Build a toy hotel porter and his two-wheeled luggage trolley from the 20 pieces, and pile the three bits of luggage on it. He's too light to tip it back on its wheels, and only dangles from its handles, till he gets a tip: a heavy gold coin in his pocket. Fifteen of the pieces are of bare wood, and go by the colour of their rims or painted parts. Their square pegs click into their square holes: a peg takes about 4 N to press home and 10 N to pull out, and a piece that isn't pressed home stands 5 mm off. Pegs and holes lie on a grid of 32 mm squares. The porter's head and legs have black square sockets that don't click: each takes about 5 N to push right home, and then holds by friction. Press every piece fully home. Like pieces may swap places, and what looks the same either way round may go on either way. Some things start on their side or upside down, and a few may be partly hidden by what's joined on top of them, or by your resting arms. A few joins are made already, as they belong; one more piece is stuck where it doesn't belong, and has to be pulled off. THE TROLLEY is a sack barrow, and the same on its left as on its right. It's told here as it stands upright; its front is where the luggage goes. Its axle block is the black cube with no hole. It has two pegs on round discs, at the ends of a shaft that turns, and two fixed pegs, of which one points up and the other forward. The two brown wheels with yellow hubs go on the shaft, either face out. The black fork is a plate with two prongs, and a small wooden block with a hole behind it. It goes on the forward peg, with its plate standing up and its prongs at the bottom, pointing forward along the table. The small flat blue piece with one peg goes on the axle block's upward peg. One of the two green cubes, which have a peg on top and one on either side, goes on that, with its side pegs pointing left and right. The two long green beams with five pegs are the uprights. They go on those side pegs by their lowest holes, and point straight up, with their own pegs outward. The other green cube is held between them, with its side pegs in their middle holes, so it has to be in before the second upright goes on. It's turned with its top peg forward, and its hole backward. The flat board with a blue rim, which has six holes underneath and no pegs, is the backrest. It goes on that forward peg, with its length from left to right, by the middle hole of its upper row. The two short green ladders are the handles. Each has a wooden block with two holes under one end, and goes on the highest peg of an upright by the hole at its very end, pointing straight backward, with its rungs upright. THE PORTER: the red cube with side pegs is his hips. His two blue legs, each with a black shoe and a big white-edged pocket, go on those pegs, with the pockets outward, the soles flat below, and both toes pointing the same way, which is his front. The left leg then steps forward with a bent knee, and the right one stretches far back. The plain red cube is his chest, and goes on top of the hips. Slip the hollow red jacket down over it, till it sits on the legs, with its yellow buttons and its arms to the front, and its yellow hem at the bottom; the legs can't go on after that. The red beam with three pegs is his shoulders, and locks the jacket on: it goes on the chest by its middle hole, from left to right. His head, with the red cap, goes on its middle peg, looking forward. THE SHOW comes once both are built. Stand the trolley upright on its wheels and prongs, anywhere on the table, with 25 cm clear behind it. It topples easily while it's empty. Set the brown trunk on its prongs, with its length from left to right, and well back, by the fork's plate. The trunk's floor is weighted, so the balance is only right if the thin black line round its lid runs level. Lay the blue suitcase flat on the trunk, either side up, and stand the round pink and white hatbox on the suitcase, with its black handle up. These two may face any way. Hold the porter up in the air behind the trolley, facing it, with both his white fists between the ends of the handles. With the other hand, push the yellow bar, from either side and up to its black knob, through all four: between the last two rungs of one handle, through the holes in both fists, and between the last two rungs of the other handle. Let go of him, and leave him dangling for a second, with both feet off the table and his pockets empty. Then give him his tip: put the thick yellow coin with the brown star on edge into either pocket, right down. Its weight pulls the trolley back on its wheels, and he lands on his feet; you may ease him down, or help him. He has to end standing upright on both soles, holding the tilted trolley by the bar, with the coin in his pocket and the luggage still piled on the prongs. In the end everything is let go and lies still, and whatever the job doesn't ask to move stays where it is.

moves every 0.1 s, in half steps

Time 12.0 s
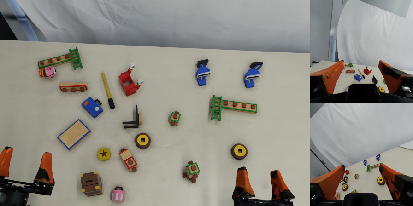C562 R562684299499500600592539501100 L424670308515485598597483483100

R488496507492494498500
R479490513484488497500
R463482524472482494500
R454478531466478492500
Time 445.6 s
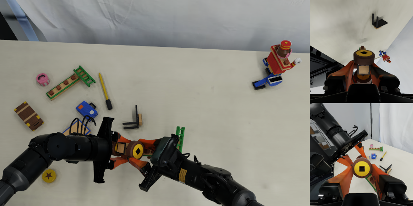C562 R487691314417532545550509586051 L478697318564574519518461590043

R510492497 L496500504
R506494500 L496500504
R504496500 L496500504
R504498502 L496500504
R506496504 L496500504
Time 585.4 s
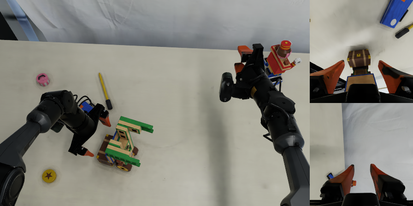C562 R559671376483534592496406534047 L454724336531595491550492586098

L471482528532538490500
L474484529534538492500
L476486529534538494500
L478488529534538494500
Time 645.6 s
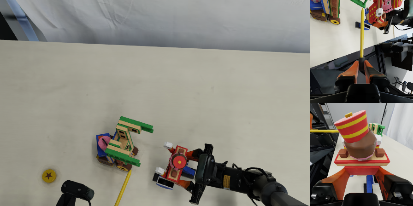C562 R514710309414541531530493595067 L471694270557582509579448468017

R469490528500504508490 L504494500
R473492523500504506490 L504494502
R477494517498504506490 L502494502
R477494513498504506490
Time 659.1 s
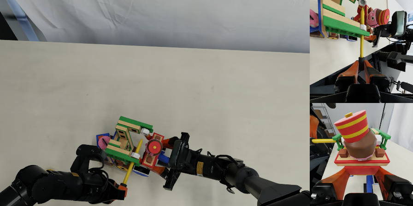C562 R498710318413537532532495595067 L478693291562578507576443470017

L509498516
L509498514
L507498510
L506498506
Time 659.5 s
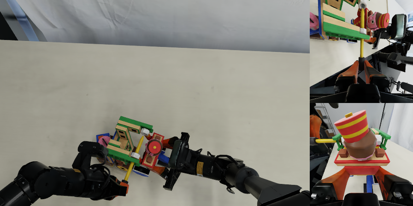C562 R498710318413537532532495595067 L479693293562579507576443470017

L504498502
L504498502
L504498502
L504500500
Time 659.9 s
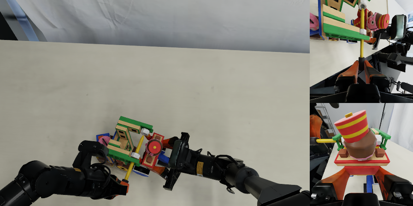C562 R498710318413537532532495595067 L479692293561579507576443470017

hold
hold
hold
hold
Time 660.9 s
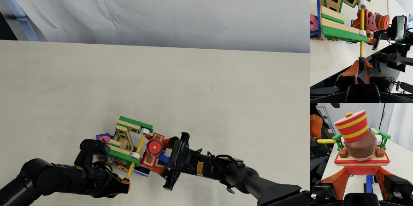C562 R498710318413537532532495594067 L480692294561579506577443471016

L503502512
L503500514
L505500516
L505500514
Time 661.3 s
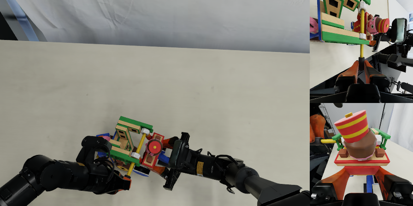C562 R498710318413538532532495594067 L481693296561579506577444470016

L505500514
L505500514
L505500512
L505500514
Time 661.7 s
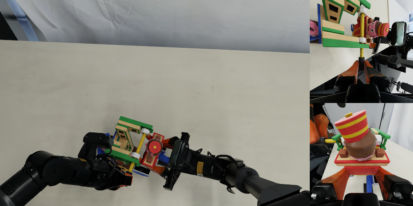C562 R498710318413538532533495594067 L481693298561579506577443470016

L505500516
L505500514
L505500514
L505500514
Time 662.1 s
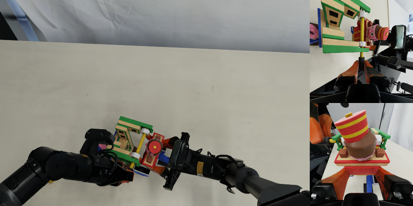C562 R498710318413538532533495594067 L482693301561579506577443470016

L505500512
L505500514
L505500514
L505500512
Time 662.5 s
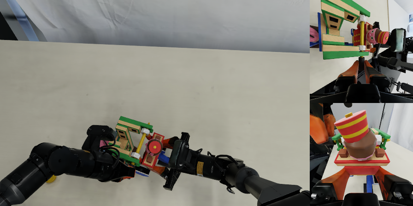C562 R498710318413538532533495594067 L483693303561579506577443470016

L505500510
L502500508
L502500504
hold
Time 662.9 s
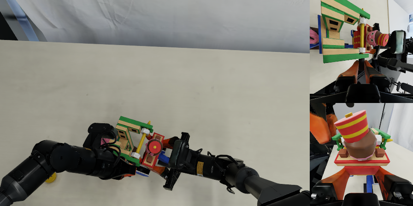C562 R498710318413538532533495594067 L484693304561579506577443470016

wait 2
L500500502500500500514
L500500502500500500514
L500500500500500500511
hold
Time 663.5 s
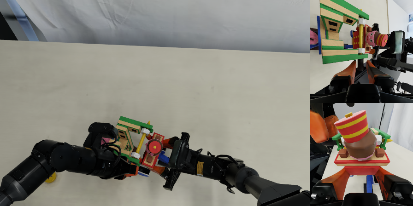C562 R498710318413538532533496594067 L484692304561579506577443470029

L490492499
L482482497
L478464499496494500500
L476448501496488498500
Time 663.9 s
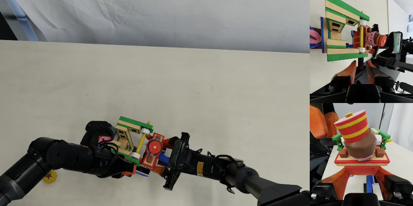C562 R498710318413538532533496594067 L482689304561579505577443472029

L490446505492482498472
L502454508490478499472
L511462509488476497485
L517468509488476497500
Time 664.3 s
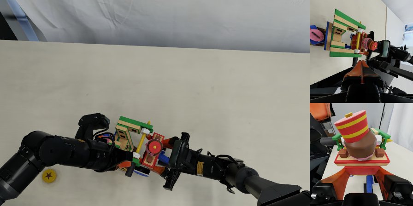C562 R498710318413538532533496594067 L483681307562578509578439485000

L523476511486476497500
L529482512486476499500
L531486516486476499500
L533486518488474497500
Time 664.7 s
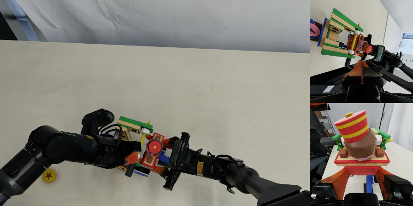C562 R498710318413538532533496594067 L487678308562578510578438500000

L535486522488472497500
L535484524490472495500
L535486524490472495500
L535486524490474495500
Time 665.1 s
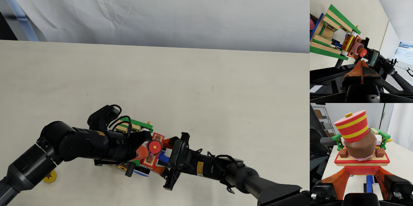C562 R498710318413538532533496594067 L493676311562578512576437516000

L537488522490474495500
L533492522490474497500
L529494520492476496500
L523494519494480496500
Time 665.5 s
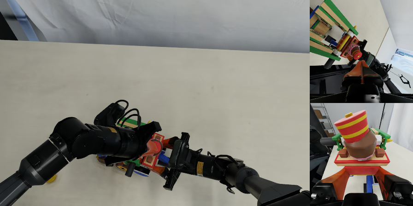C562 R498710318413538532533496594067 L498675313561578515572438530000

L519494515496484496500
L515500513498488496500
L513506511500490498500
L513510511502492498500
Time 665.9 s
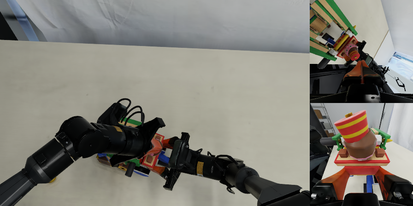C562 R498710318413538532533496594067 L500676314561577516569438536000

L511512509502494498500
L506510508
L502508504
L500506502
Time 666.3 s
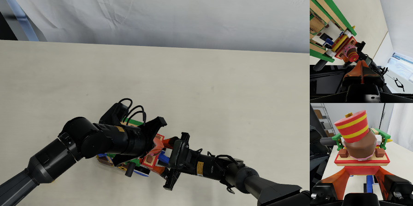C562 R498710318413538532533496594067 L501676315562577517568437537000

L500506502
L500506502
L500506502
L500504502
hold
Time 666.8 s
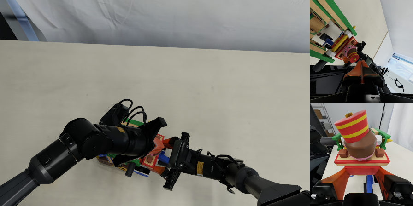C562 R498710318413538532533496594067 L501677315562577518568437537000

hold
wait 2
L498508502498500502500
R500502500 L496516504
L496520504
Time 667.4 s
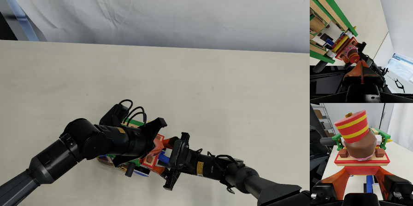C562 R498710318413538532533496594067 L501678315561577518569438538000

L498518504
R500498498 L500512504
R498496498502498502490 L500508502498500500500
R496490496502498506490 L498510500
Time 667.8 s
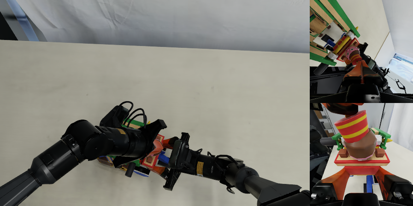C562 R498710318413538532532496595067 L501680315560578518569438537000

R494484494502496508490 L496512500496500502500
R492480494503496510490 L496512498
R490474497505496510490 L494516498494500504500
R488470497505496512490 L492522496494502506500
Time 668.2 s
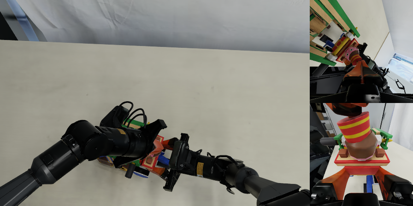C562 R497710317412537531532496595067 L501680316561578518569438538000

R488468497507496512490 L490526495492502508500
R490470499507496512490 L490526495492502508500
R490470499505496512490 L490524495492502508500
R490470501505496512490 L490526495492502508500
R490470501507496512490 L490524495492502508500
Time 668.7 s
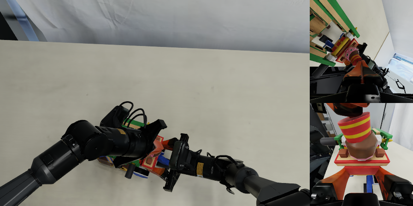C562 R497710317412536530531497595067 L501680316561578518569438537000

R490470499507496510490 L490526495492502508500
R490470499507496510490 L490526495492502508500
R492472500507498510490 L490524495492500508500
R492474500506498508490 L492522496494500506500
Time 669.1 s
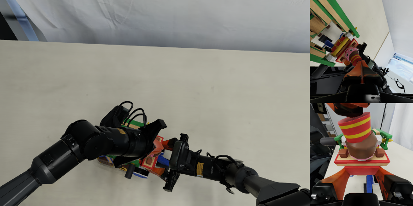C562 R497710317411536530531497595067 L501680316561577517569438538000

R492476500506498508490 L492520496494500506500
R494476500504498508490 L492520496494500506500
R494470502507498510490 L490530495493502510500
R492466504509496512490 L488540495491502513500
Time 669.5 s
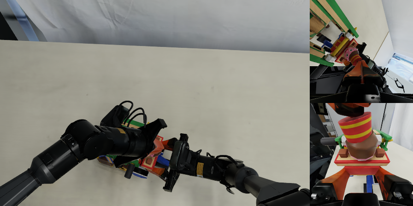C562 R497709316411535530531498595067 L501680316561577517568437538000

R492470502509496510490 L486540495491502513500
R492472502509496510490 L486540495491502513500
R498488504504500504490 L492524498496500508500
R502502506502502498490 L496512504500498504500
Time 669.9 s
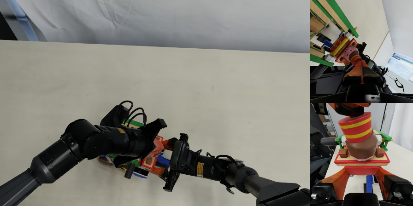C562 R497709317411534530531497595067 L501680315562577517568437538000

R504504508 L496510504
R507512510500504494490 L500506504500498502500
R511518511499506490490 L500502502500500502500
R511520511499506490490 L500502502
R511520511499506490490 L500496500
R511518509497506490490 L502490500
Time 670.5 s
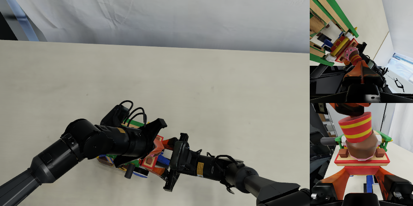C562 R497709317411534530531496595067 L501680315561577517568438538000

R511520509497506490490 L502490500
R511520509497506490490 L502486500
R509520510497506490490 L502480500
R509518510498504492490 L502474498
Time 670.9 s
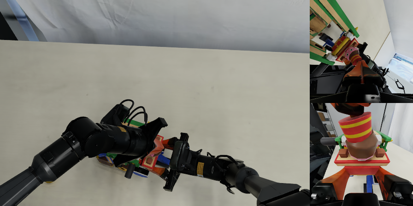C562 R497709317411535531531495595067 L501679315560579516569439539000

R508518508496504492490 L502476500
R508518508496504492490 L504478500
R508518504496504494490 L506478500506500494500
R506516502496502494490 L506476500506500494500
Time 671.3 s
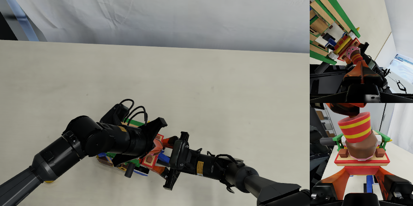C562 R497709318412536531531494595067 L500680316558580515570441539000

R506514500496502496490 L506476500506500494500
R504512500 L508476500506500494500
R504510498 L506478500506500494500
R502508498 L506478500504500494500
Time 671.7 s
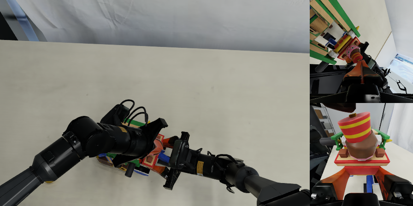C562 R498710318413537532532494595067 L501679315558580515571441539000

R502506498 L504478502504498494500
R502506498 L504482502504498494500
R502506498 L502488502
R502506498 L502494502
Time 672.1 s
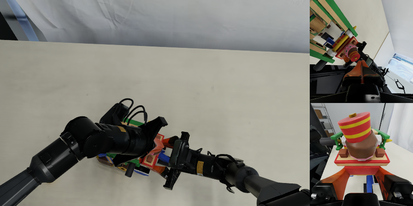C562 R498710318413537532532494595067 L501677315560578517569438538000

R502504498
R502504498
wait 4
R498504500502500504490 L492492498
R496508500502500506490 L486486497
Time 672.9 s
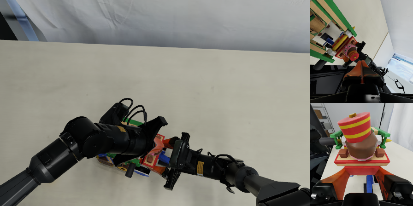C562 R498711318413537532532496594067 L501676315561577518568438538000

R494506500502500508490 L486486497
R494498502504500508490 L484486495
R496496502504500506490 L484488495
R496496500 L482488495
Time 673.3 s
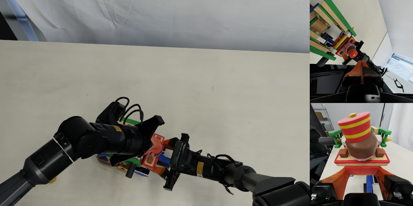C562 R498712318412535532533495594067 L500673315561577518568437538000

R496498500 L482488495
R496498500502500504490 L484490495
R496498500 L488494495
R496498500502498504522 L490496495
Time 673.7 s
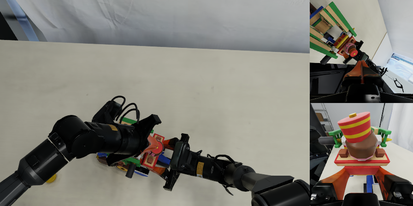C562 R497712318411533532533495594068 L498672314561577518568437538000

R498498500500498502522 L490498497
R498498500500500502518 L492498496
L494500498
L494500498
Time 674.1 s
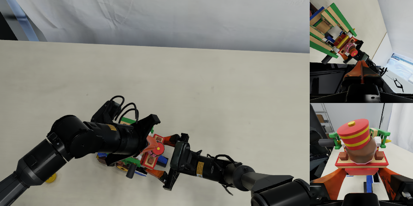C562 R497712319411532533533496594087 L497671314561577518568437538000

L494502498
L494502498
L496502498
hold
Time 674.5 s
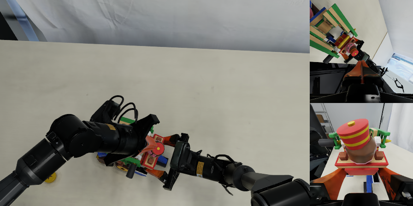C562 R497712319411532533533496594087 L497671314561577517568438538000

hold
hold
hold
R518496493 L479484513508496500500
R535492486 L457468526516492499500
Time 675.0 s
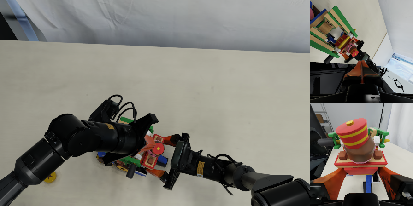C562 R499712319411532533534496594087 L495670315561577519568437538000

R557488475 L436466535520486499540
R564486465500498498500 L424474542522484503540
R570486460 L420486544522482507540
R546490469498498500500 L446496533516488505529
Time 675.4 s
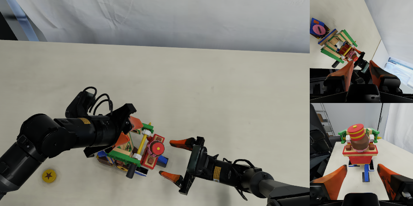C562 R509710315412533534534495594087 L484664321559574532565433536050

R532510460490506501500 L446508533512488507515
R523530449484514499500 L438518537511486511505
R527544440480520499500 L424524544513482513500
R522532459486518499500 L442520535511486511500
